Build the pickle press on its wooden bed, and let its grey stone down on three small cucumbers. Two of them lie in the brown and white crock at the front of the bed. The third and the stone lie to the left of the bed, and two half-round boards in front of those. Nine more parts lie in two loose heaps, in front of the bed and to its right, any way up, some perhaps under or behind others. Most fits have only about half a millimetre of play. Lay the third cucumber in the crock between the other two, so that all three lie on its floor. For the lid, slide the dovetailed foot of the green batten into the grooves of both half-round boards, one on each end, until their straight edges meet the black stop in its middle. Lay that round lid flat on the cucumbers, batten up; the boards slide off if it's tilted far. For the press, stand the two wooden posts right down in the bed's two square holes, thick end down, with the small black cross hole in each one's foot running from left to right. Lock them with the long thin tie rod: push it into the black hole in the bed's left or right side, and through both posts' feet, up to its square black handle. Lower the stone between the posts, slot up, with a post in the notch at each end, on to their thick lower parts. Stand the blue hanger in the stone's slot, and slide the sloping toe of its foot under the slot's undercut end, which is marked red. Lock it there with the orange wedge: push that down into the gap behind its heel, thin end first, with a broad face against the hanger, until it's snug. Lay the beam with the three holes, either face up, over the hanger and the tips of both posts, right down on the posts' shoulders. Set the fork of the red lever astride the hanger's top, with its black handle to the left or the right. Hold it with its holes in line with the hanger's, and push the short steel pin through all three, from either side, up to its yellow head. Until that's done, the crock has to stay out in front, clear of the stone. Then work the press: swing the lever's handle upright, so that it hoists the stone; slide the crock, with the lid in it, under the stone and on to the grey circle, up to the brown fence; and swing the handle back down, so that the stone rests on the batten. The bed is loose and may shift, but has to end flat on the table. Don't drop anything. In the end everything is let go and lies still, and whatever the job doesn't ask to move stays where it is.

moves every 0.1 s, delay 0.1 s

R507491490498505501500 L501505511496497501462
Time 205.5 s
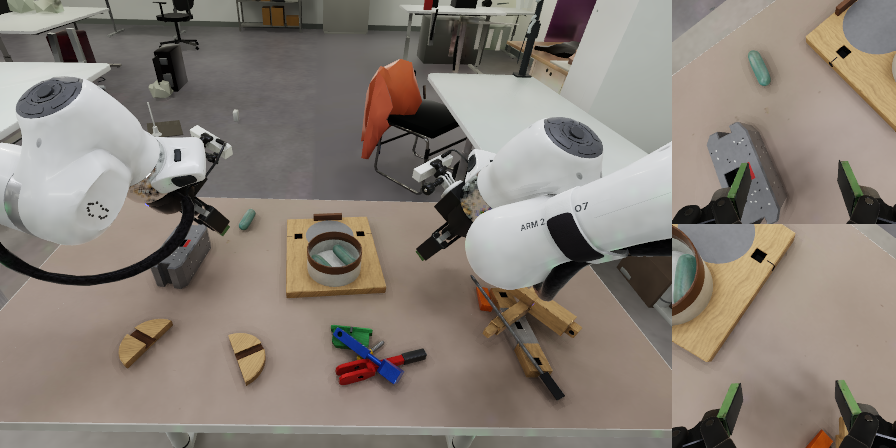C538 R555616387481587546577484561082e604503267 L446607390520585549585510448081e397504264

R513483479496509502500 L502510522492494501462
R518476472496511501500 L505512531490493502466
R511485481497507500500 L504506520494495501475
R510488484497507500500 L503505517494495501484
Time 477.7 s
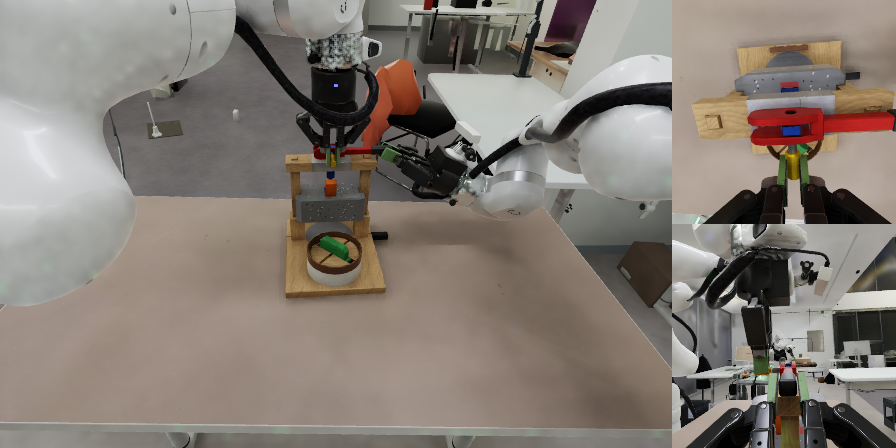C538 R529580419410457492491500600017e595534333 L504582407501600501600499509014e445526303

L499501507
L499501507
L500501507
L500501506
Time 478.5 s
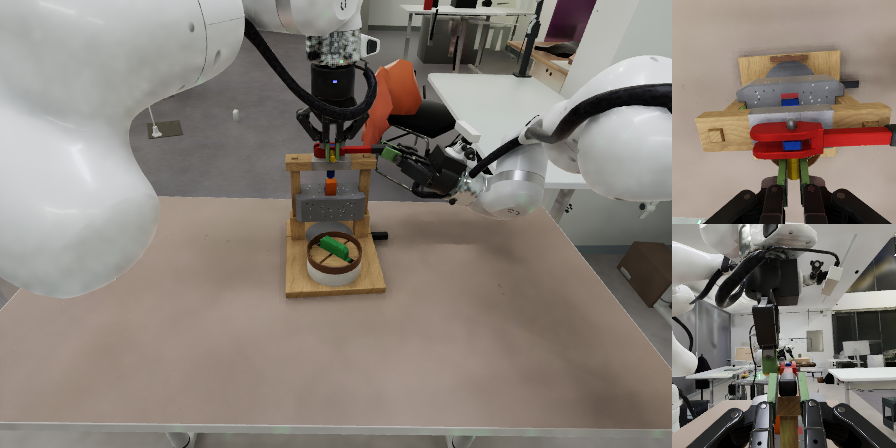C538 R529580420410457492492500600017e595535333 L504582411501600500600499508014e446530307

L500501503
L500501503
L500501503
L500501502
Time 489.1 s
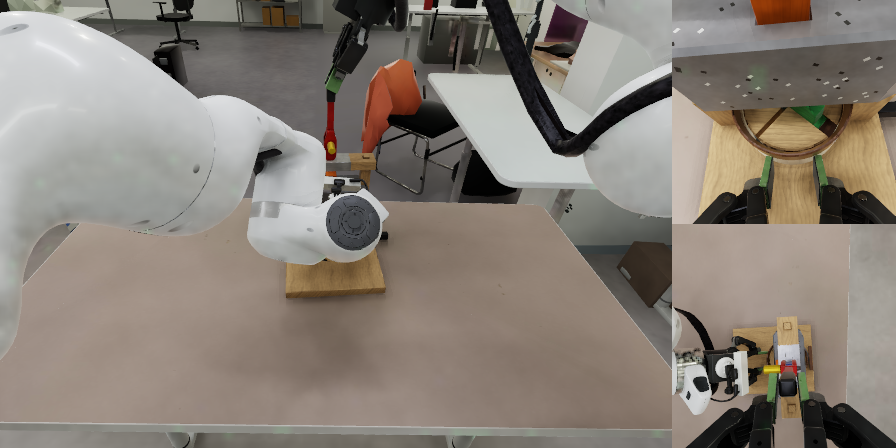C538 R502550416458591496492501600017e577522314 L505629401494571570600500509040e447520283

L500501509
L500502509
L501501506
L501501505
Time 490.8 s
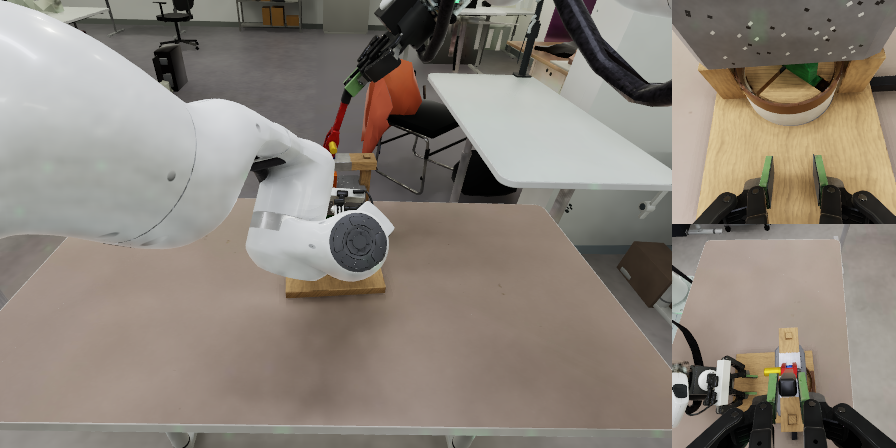C538 R511551417430571493491501600017e589513306 L505629390494571570600500509040e443517278

R513509502499500516490 L476492478
R508507501499501511490 L478492483
R508507502499501511490 L479491483
R508508501500500512490 L477490483
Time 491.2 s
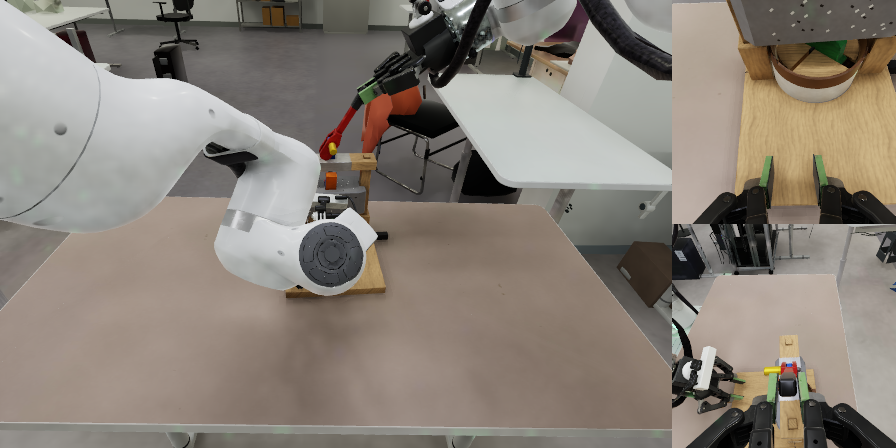C538 R516554417416553492492501600017e593512305 L496626382494571570600500509040e427510280

R509509502499500513490 L475492480
R509509502499500512490 L474490483
R507509503499500513490 L473489483
R507508503499500513490 L475490482
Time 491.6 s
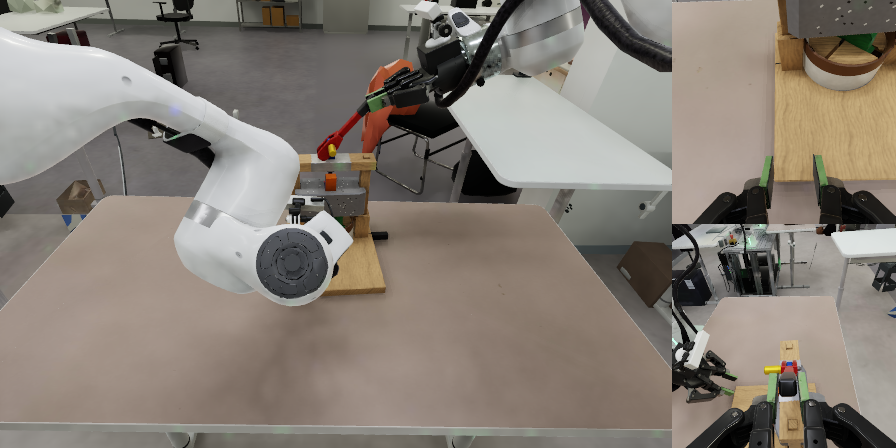C538 R520558417407536491491501600017e595512306 L485623374494572569600500509040e402507290

R507509503499500513490 L475489482
R506510502499500513490 L475489481
R506510502499500513490 L476489481
R507510503500500513490 L474489483
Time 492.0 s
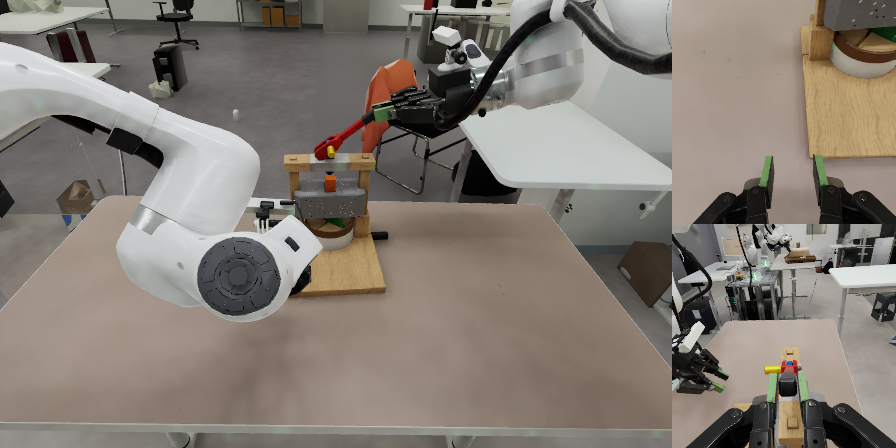C538 R523562417402520491491502600017e596514309 L476619367494572570600500509040e381511297

R505509503500500513490 L473489483
R505509503499501512490 L475489482e462511486
R506511504499501515490 L485494491e481505489
R506513503499500517490 L496498499
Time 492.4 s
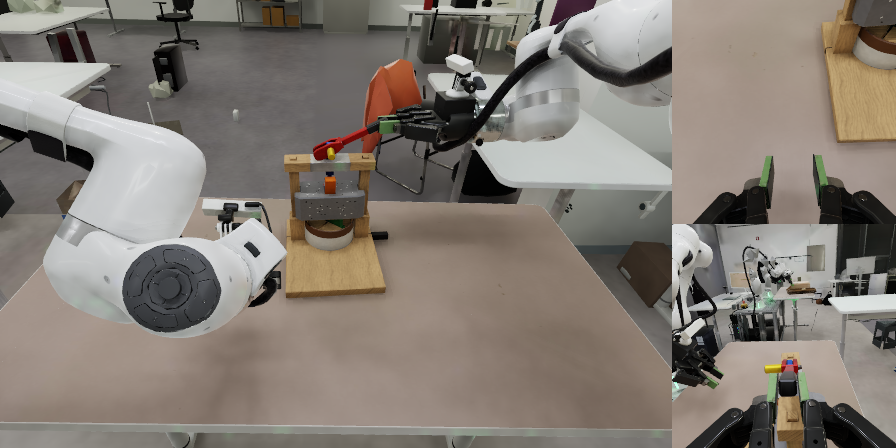C538 R526567417400502491491502600017e596518315 L466616360494572570600500509040e365516295

R507515505499500520490 L502499501
R507513505499501519490 L502499501
R504511505499501517490
R503510504499501514490
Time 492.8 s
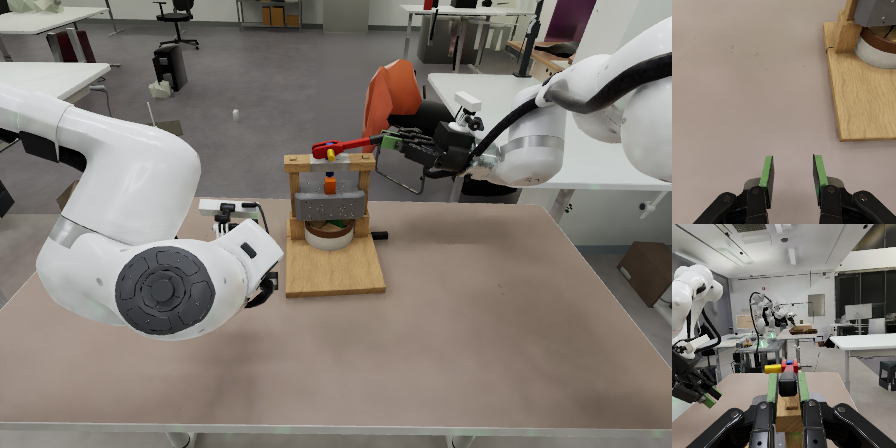C538 R528575418404472491490502600017e596526326 L466615360494571570600500509040e364516294

R504507504499500512490
R502502504500501506490
R502501504501501505490
R501502504500501506490
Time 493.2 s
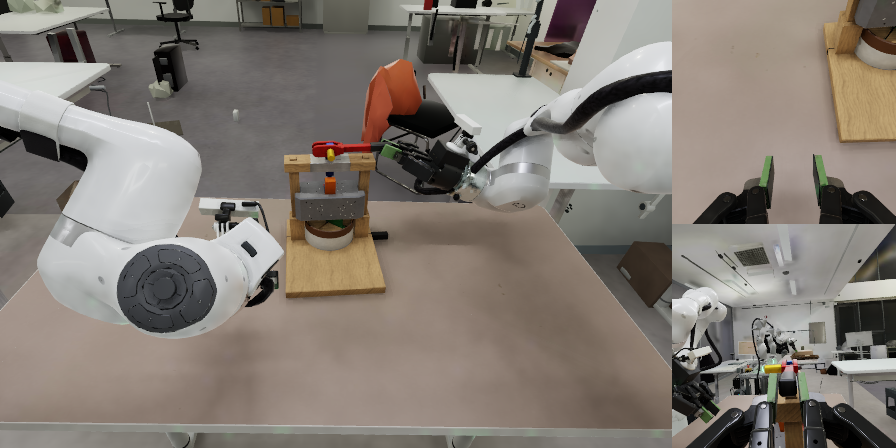C538 R528578418408461491490502599017e596532331 L466615360494571570600500509040e365516294

R502505504500500508490
R502506504500500508490
R502504505500501507490
R502502504500501505490
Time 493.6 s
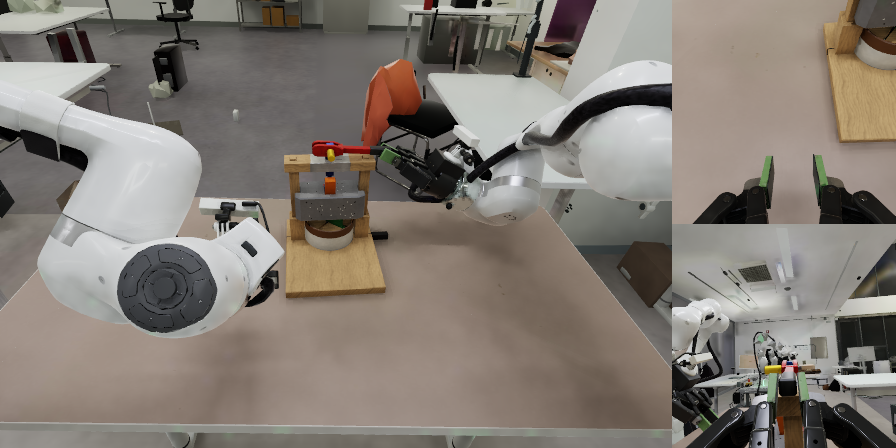C538 R528580418413451492490502599017e596536334 L466615360494571570600500509040e365516294

R502500503
R502498504
R502498504
R502498503
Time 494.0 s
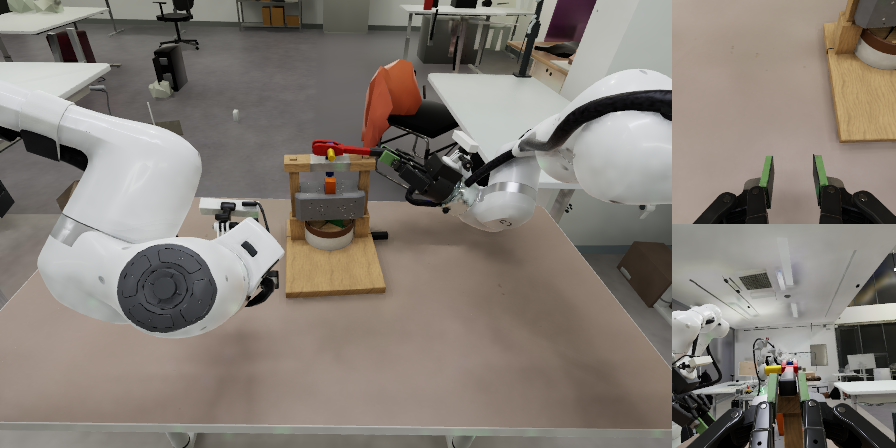C538 R528581418414449492490501599017e596538336 L466615360494571570600500509040e365516294

R502498503
R501498503
R501499502
hold
hold
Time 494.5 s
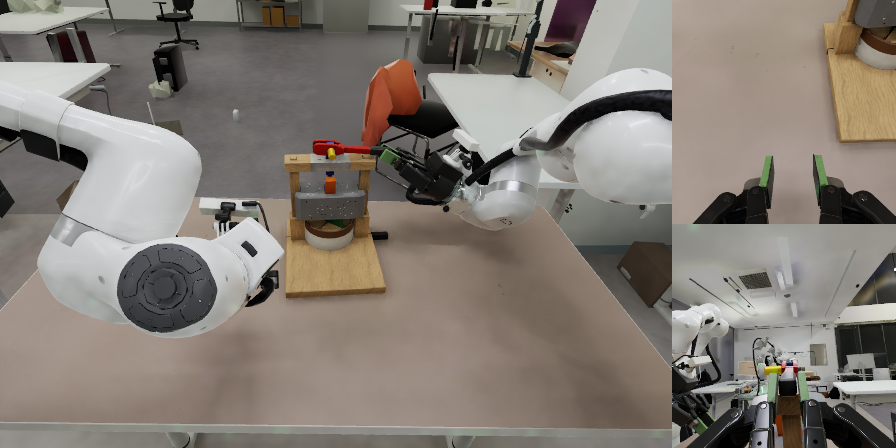C538 R528580418414449492490501599017e596538336 L466615360494571570600500509040e365516294

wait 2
R500500500500500500524
R500500500500500500524
R500500500500500500524
R499501499500500500514
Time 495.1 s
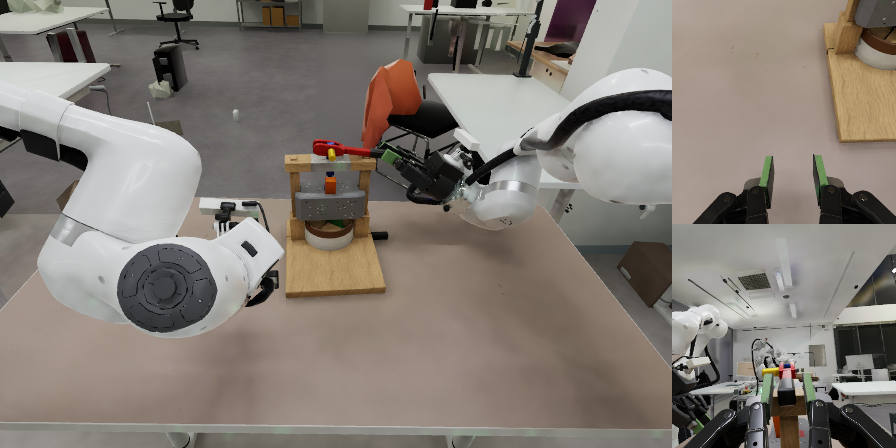C538 R529580419414449492491501600035e596538336 L466615360494571570600500509040e365516294

R499501499500500500505
hold
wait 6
R515499501
R527498502
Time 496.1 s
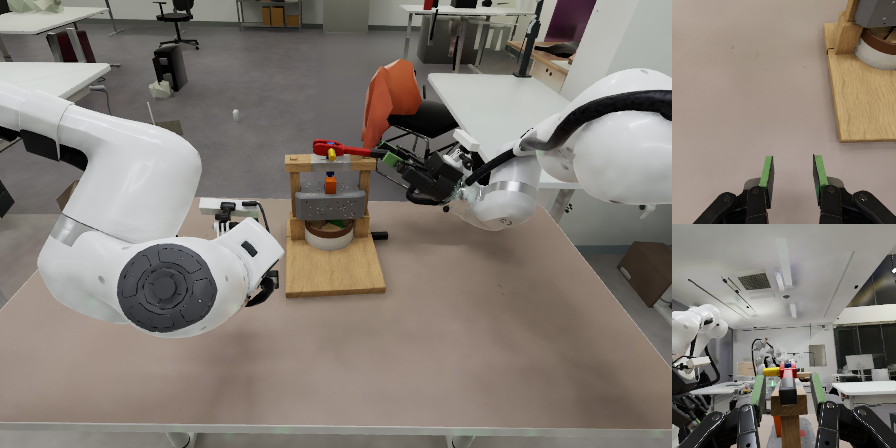C538 R530580419414449492491501600041e597538336 L466615360494571570600500509040e365516294

R527498502
R519496501
R511495500
R515494501
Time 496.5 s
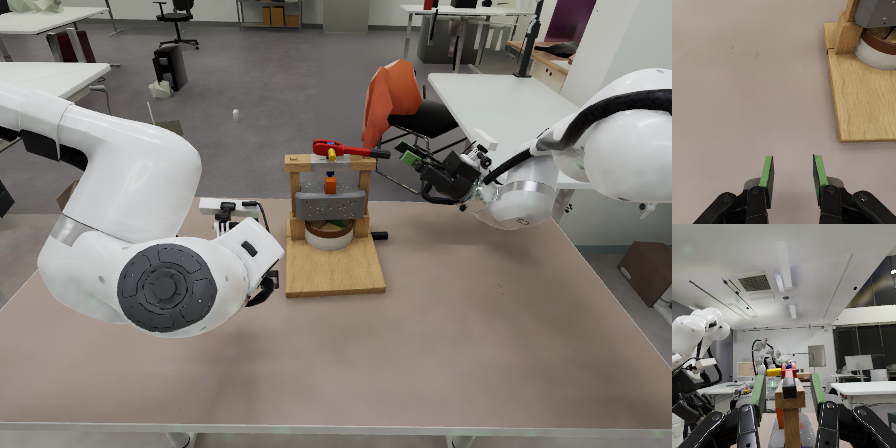C538 R539579419414449492491501600041e600538336 L466615360494571570600500509040e365516294

R515495501
R510497500
R507497500
R507497500
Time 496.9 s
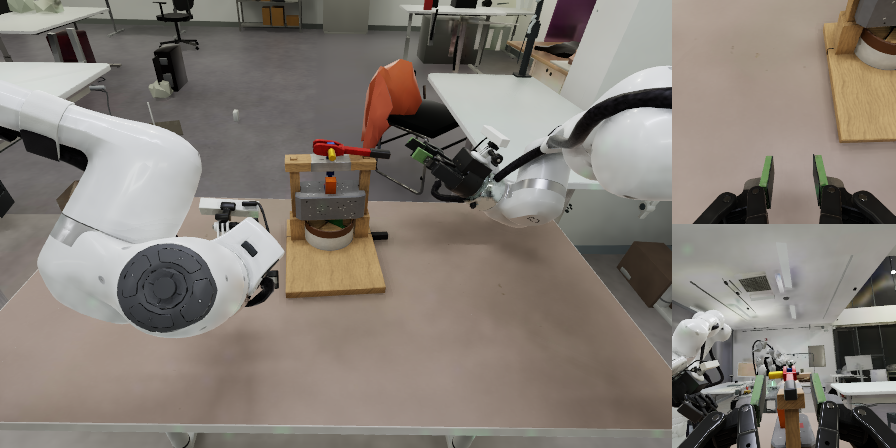C538 R544578420414449493491501600041e602537336 L466615360494571570600500509040e365516294

R508497501
R508497500
R507497500
R504498500
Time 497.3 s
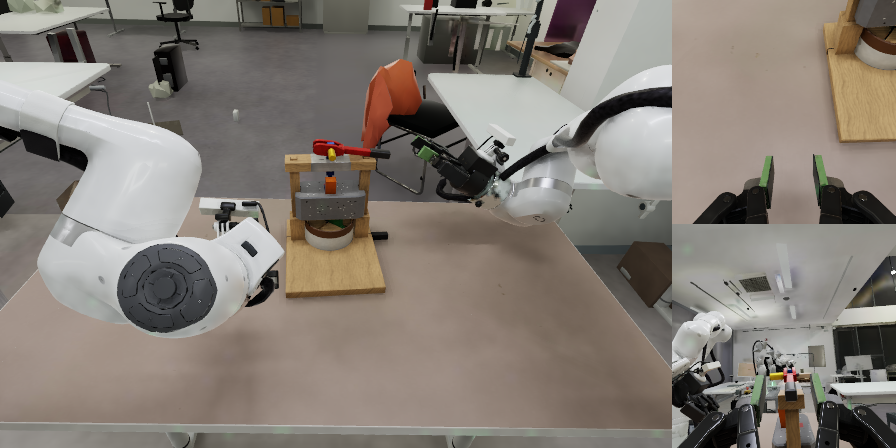C538 R547577420414449492491501600041e603537336 L466615360494571570600500509040e365516294

hold
hold
hold
hold
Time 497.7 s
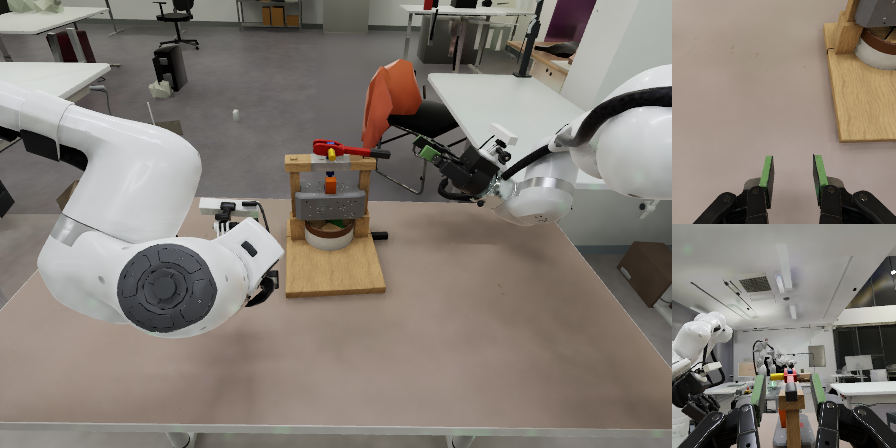C538 R547577420414449492491501600041e603537335 L466615360494571570600500509040e365516294

hold
hold
hold
hold
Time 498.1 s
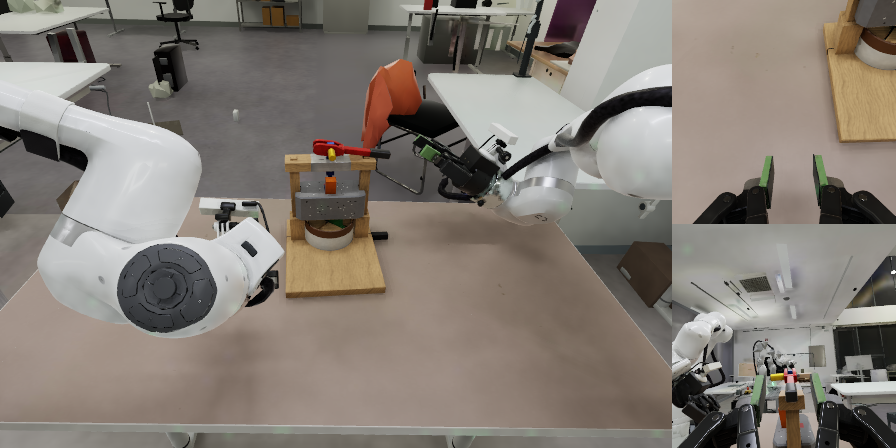C538 R547577420414449492491501600041e603537335 L466615360494571570600500509040e365516294

hold
hold
hold
hold
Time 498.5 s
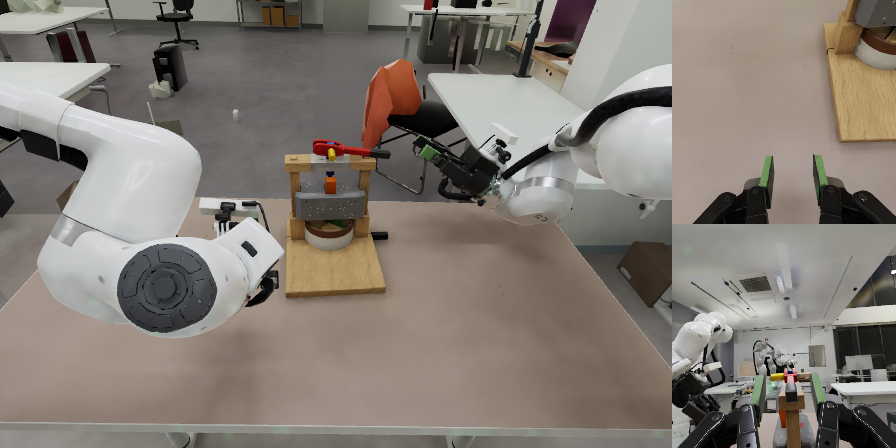C538 R547577420414449492490501600041e603537335 L466615360494571570600500509040e365516294

hold
hold
hold
hold
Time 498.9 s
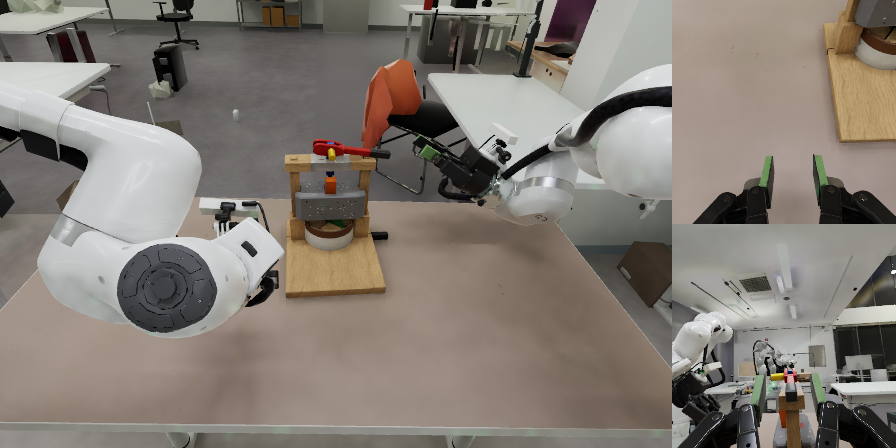C538 R547577420414449492490501600041e603537335 L466615360494571570600500509040e365516294

done
